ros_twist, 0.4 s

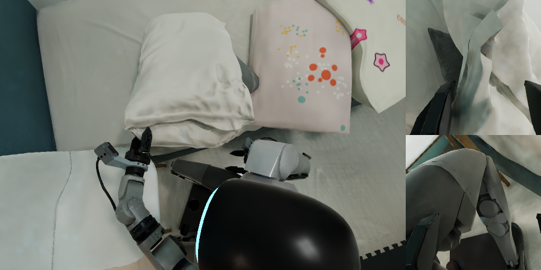R 36 -194 475, 90 13 -42, -11 -87 -49, 78. L 324 -156 709, 21 -97 -15, -63 -25 73, 55. Camera 105 -31 1261, 8 -29 -95, -96 -27 0

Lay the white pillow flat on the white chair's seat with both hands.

right_twist: {linear: {x: 0.000, y: 0.000, z: 0.000}, angular: {x: 0.00, y: 0.00, z: 0.00}}
right_gripper: {position: 0.078}
left_twist: {linear: {x: 0.046, y: 0.087, z: 0.001}, angular: {x: -0.01, y: 0.01, z: -0.07}}
left_gripper: {position: 0.015}
